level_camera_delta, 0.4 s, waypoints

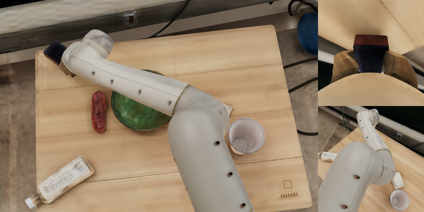R -281 1277 622, -39 87 31, -62 0 -78, 69. Camera 1334, 0 94 35, 100 0 0

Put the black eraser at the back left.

R499508501500500500460
